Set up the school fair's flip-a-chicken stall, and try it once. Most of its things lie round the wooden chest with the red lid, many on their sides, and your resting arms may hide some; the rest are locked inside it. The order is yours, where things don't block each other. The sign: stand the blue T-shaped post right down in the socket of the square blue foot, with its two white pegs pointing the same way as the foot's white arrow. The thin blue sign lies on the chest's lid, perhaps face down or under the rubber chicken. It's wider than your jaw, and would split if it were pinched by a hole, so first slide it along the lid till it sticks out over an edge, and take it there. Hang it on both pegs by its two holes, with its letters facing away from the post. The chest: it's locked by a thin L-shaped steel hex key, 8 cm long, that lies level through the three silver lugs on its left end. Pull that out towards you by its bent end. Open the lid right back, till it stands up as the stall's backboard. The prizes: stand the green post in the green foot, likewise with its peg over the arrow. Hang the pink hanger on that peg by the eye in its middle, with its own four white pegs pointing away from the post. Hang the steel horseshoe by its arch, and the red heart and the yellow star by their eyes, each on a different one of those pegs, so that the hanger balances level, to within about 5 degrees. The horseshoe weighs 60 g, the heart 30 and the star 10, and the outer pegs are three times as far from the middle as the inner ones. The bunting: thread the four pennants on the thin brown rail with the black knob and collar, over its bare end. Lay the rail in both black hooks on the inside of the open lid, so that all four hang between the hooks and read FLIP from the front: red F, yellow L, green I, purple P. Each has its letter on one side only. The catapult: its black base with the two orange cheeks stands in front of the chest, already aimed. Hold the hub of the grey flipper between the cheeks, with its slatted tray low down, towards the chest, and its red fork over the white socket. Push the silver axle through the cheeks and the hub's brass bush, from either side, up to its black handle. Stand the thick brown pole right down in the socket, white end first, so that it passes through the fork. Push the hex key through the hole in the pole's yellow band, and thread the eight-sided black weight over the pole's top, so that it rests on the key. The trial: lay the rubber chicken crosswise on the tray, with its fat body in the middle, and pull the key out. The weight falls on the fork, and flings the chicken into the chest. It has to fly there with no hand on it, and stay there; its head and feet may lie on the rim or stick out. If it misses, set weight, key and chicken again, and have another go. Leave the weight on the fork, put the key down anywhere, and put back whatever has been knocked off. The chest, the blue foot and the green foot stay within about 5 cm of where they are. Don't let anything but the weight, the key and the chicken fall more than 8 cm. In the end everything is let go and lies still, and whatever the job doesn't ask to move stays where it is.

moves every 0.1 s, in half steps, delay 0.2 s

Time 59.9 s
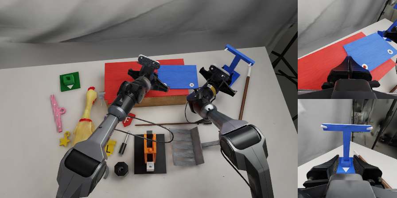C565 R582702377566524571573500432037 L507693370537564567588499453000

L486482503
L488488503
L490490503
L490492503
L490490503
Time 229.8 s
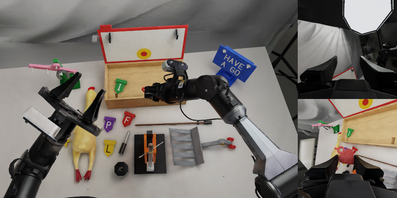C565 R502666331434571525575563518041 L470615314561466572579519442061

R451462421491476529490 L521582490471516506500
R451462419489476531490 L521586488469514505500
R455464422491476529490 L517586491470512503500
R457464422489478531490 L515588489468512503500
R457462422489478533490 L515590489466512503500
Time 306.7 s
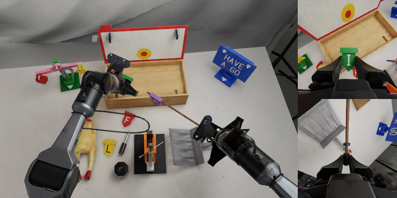C565 R561687301516594530556466576014 L480685353525585546586503449035

L522488474504510500490
L518490479502508500490
L518492481
L517496483
L520498482
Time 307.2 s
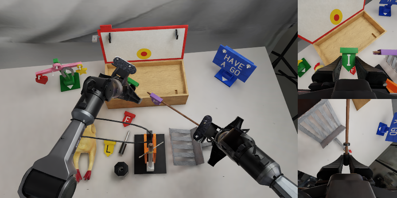C565 R561687301516594530556466576014 L483682348528584546582504443035

L520498482
L516496483
L509496489
L505496492
L503498494
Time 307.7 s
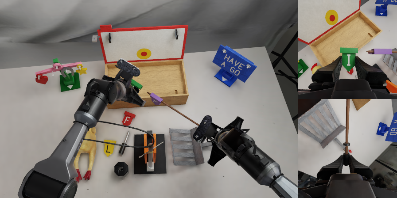C565 R561687301516594530556466576014 L487682346529584546581503442035

L503498494
L501498494
L501498494
L501498494
L501498494
L501496494
L501498494
L501498494
L500498496
L500498496
hold
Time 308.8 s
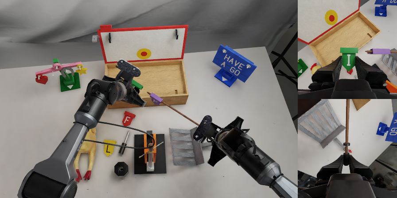C565 R561687301516594530556466576014 L487682346530584546582503442035

L500498496
hold
hold
L500498496
hold
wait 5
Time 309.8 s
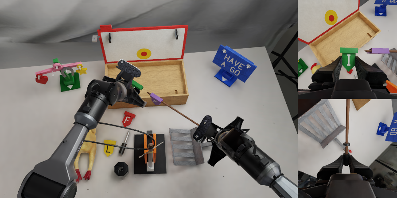C565 R561687301516594530556466576014 L487682345529584546582503442035

L506502497
L511504493500500502490
L513506491
L508504495
hold
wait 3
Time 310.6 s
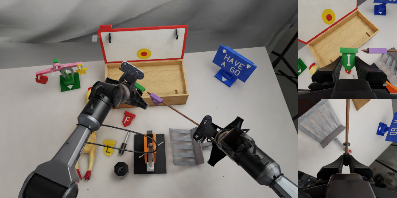C565 R561687301516594530556466576014 L489683344528584546581504442035

L509500493
L519502486
L528502480
L532502479498500500490
L532502479
L530500479
L530502477
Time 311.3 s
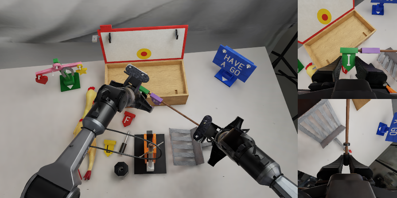C565 R561687301516594530556466576014 L494683341528584545581504442035

L528502478
L519500486
L517500487
L517500489
L517502487
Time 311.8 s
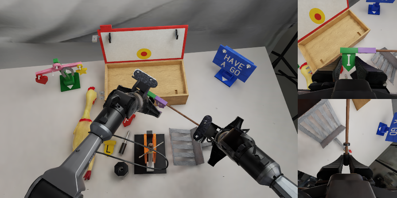C565 R561687301516594530556466576014 L499683337528585545582504442035

L513502491
L513500491
L513500491
L515500489
L513502489
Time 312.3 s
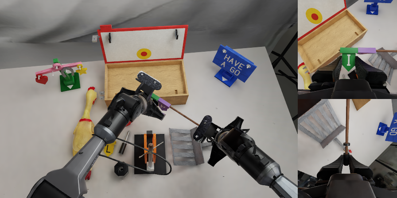C565 R561687301516594530556466576014 L502683335528585545582504442035

L508500495
L504500498
hold
hold
hold
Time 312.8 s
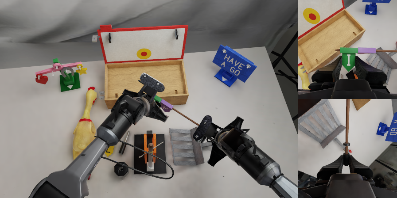C565 R561687301516594530556466576014 L504683334528585545582504442035

L500500500500500498514
L500500500500500498512
L500500500500500500510
hold
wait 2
L491482487
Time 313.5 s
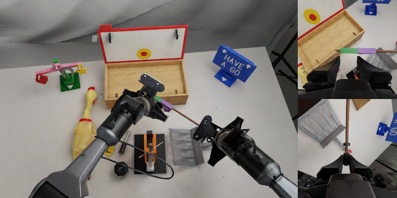C565 R561687301516594530556466576014 L504683334528584546582504442046

L482464476
L458464474497508510537
L436474476494518518537
L420500479492528525523
L409518482489532531505
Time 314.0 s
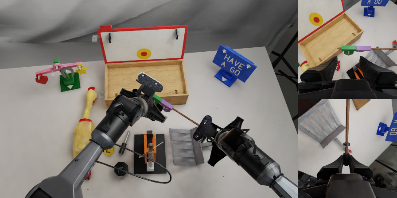C565 R561687301516594530556466576014 L500677331527585545579507439078

L437522485490524521500
L442524477490526521500
L436526468488528523500
L448522471490524519500
L445528467488526519500
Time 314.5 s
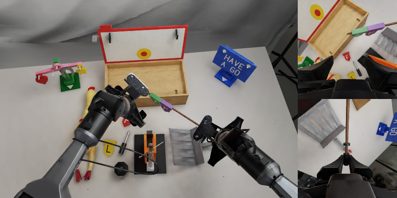C565 R561687301516594530556466576014 L485679328519591537564517425083

L439534461488530521500
L453526466490524517500
L455532462488528519500
L451538458486532521500
L448550449482540523500
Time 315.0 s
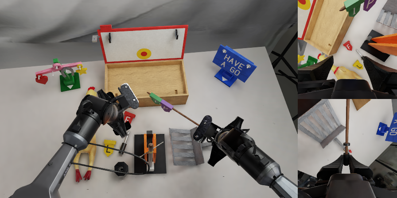C565 R561687301516594530556466576014 L475684322514595529548519415083

L446558447482542525500
L454562448480544522500
L460562448480544520500
L466564451481544516500
L472564451479542514500
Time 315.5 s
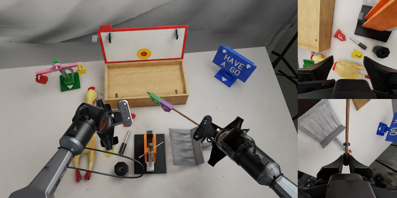C565 R561687301516594530556466576014 L467694312506599516519514403083

L481548466485530511500
L486546475487526507500
L490546479488522505500
L490548479488522505500
L492544479488518505500
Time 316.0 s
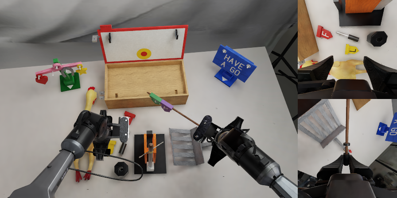C565 R561687301516594530556466576014 L463703305502600506497506400083

L491534483490512503500
L493530487494508503500
L495528490494504501500
L497530492
L495532494
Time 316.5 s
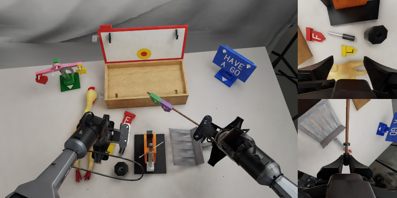C565 R561687301516594530556466576014 L463708303501600503489503401083

L495532492
L495526492
L495520492
L495514492
L495514492
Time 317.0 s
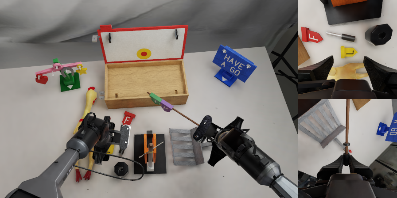C565 R561687301516594530556466576014 L463711303501600502489502401083

L497510494
L496508496
L496508496
L496508496
L496506496
L496506496
L496506496
L496506496
L496506496
L496506496
L498504496
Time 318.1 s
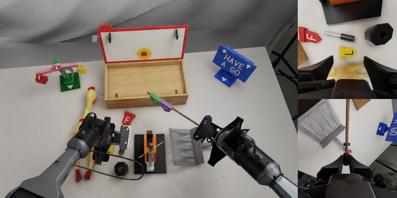C565 R561687301516594530556466576014 L462712303501600501488501401083

L498504496
L498502496
L500502496
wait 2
L500520498
L500540500
L500552502
L500554504
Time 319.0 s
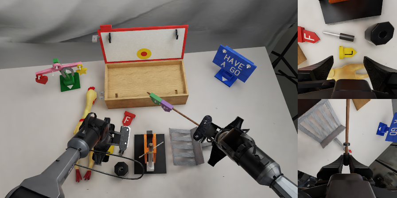C565 R561687301516594530556466576014 L462715302500600500488500401083

L502546504
L502538504
L502522502
L502510502
L500502500
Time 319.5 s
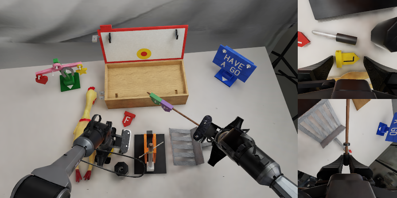C565 R561687301516594530556466576014 L462724303500600500488500401083

hold
L500500500500500498460
L500500500500500498460
L502500500502500498460
L502500500502498498460
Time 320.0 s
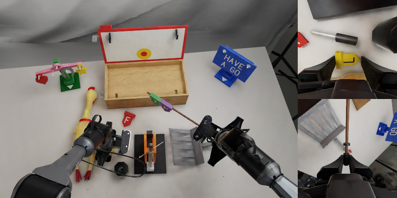C565 R561687301516594530556466576014 L462724303500600500487500401063

L502500500500498498460
L502500500500498498460
L502474500
L502448500
L512424521506504495490
L521412540511508493490
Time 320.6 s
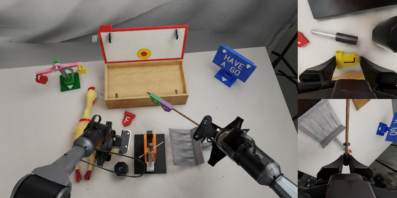C565 R561687301516594530556466576014 L462723303500600500487500401063

L531424559517514489490
L536438569519516490490
L538450574519520488490
L528466553513514491490
L528470551513514491490
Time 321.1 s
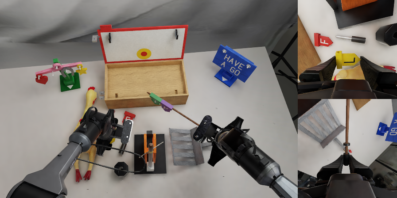C565 R561687301516594530556466576014 L467709315506599511478512403063

L531464557517516491490
L536456569521518490490
L528464551515514493490
L533454563521518492490
L541440582527524490490
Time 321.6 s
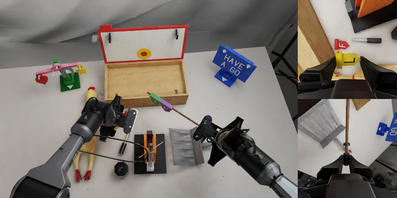C565 R561687301516594530556466576014 L472703326512597520467523409063

L548424596533528489490
L550414599537530489490
L551420581535528493490
L553426565533526495490
L543450534521516494490
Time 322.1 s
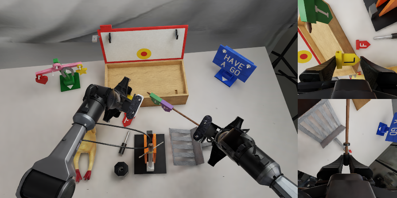C565 R561687301516594530556466576014 L480691343522591536452542423063

L535470511512508495490
L530482497506502495490
L529484494504500496490
L525486492
L519484494
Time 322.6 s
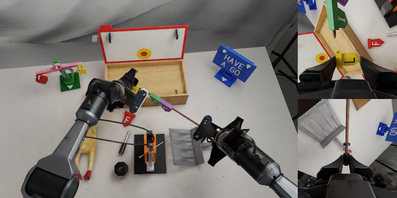C565 R561687301516594530556466576014 L485687347525587541447548430063

L512484497
L506484499
L504482500
L506482501
L506482503
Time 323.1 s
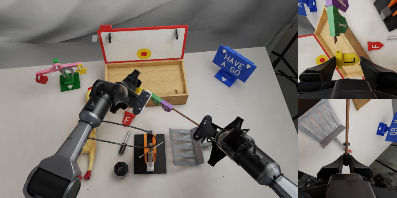C565 R561687301516594530556466576014 L487687346525588541447548430063

L506480503504498496490
L506480503504498496490
L506482503
L506482503
L506480503
L506482503
L506482503
L506480503
L508482499500498500490
L512484495494496505490
L515486493491496507490
L513492491489496507490
L509494493494496505490
L506492497
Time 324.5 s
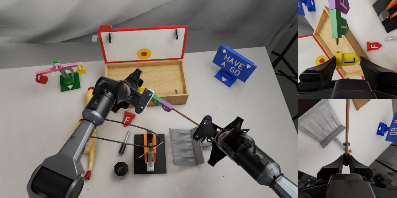C565 R561687301516594530556466576014 L488686345522590537447543427063

L504490500
L504488502
L506488501
L504488500
L504488500
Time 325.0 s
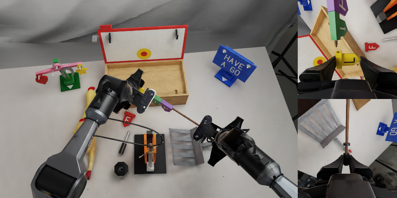C565 R561687301516594530556466576014 L488687344520591536447541426063

L506488501
L506490501
L504488500
L506488501
L506490501
L506488501
L504492500
L502494500
L502494500
L504494500
L502492500
L502492502
L504490502
L506486503
L506486503
L506486503
L506488501
L506488501
L504492500
L504492500
L502492500
L504492500
L504492500
L504492500
L504492500
L502492500
L502494500
L504494500
L504494500
L504492500
L502492500
L508492497
L513494493
L513494493
L508492495
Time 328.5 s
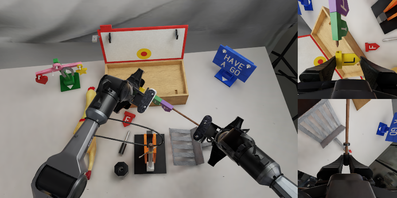C565 R561687301516594530556466576014 L489686344520591536447541426063

L504494498
L502494498
L502492498
L502492498
L502494498
L502492498
L502492498
L502494498
L502494498
L502492498
L502492498
L502492498
L502494498
L502494498
L502494498
L502492498
L502492498
L502494498
L502494498
L502494498
L502494498
L502494498
L502494498
L502494500
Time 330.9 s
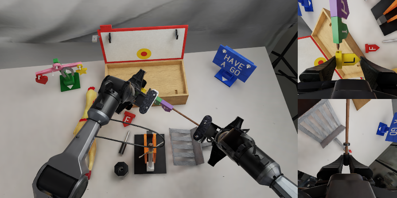C565 R561687301516594530556466576014 L490686344520591536447541426063

L500494502
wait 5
L511498493
L523498486
L532500479
L536504475
L538504473
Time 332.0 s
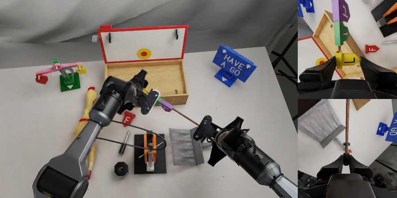C565 R561687301516594530556466576014 L492685342519591537447541426063

L540502473
L525500484
L521500488
L519502488
L521502486
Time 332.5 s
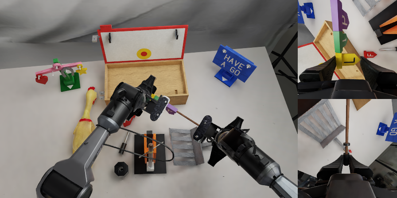C565 R561687301516594530555466576014 L499686338520591536447541426063

L519502488
L517502489
L517502491
L517500489
L519500488
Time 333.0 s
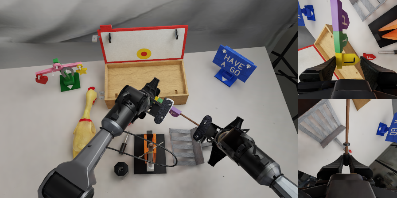C565 R561687301516594530555466576014 L502686336520591536447541426063

L515502491
L508500495
L504500498
hold
hold
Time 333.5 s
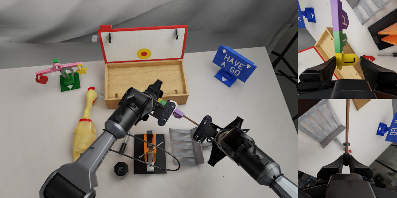C565 R561687301516594530555466576014 L504686334520591536447541426063

L502500500500500500514
L502500500500500500511
L502500500500500500508
hold
hold
hold
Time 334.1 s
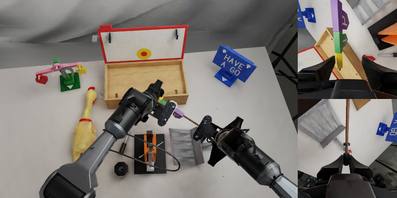C565 R561687301516594530555466576014 L504686334520591536447541426073

L495480492
L489458483498498500500
L477452484497484494500
L467458487493472489500
L464478499491462483500
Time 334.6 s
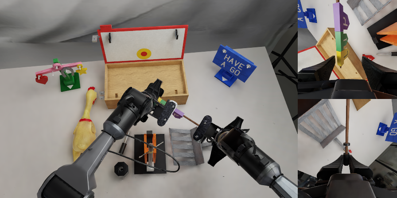C565 R561687301516594530555466576014 L503681332520591537449541425073

L461498505489456483500
L459508507490454481500
L463508507492452479500
L463502507494452479500
L463498507494452477500
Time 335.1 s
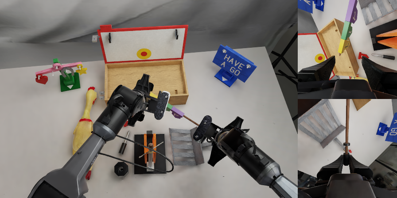C565 R561687301516594530555466576014 L496678333519590539477542412073

L461496507494454477484
L459498505496454478484
L462498503496454478491
L464498501496454476500
L464500499494454475500
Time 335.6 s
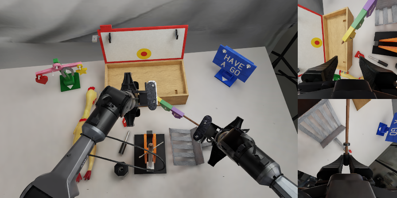C565 R561687301516594530555466576014 L488676334518589543512541410057

L464504499494454475500
L466510497492454475500
L468514495492454475500
L472522494492454475500
L476528494490454475500
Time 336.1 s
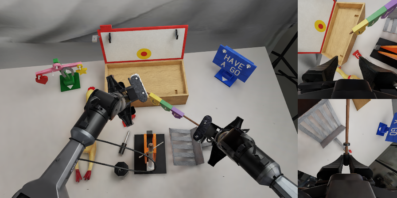C565 R561687301516594530555466576014 L481677333517587546546534418057

L480538494488454475500
L482548494486454477500
L487560493484454477500
L491572493482456478500
L497588492480458480500
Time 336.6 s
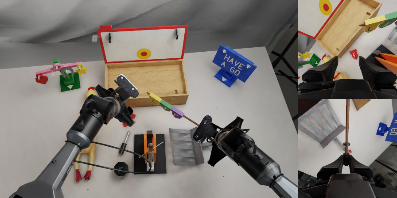C565 R561687301516594530555466576014 L477683332515588545573520435057

L501596490477460484500
L503580490481470488500
L505572492483476490500
L505564492487482493500
L505560494489484493500
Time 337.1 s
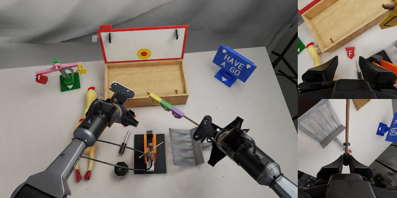C565 R561687301516594530555466576014 L477698330513592538588506453057

L503554492488488495500
L505548492490490495500
L503536494492492495500
L502532496494494497500
L502530498
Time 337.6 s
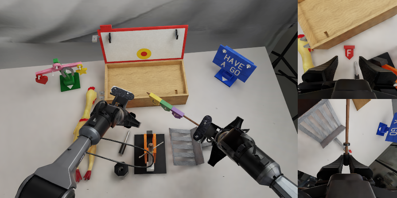C565 R561687301516594530555466576014 L477706330513593534592502460057

L502530498
L504532498
L504532498
L502528498
L500522496
